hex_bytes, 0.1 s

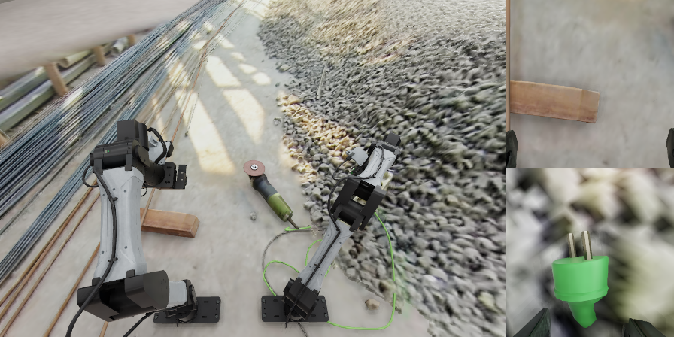R 433 729 592, 6 91 41, 80 -29 53, 46. L -264 515 405, 1 89 46, 100 -1 -1, 98. Camera 821, -2 75 66, 100 3 0

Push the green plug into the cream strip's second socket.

7FB8157F67ED8057F8881800800800800800800000
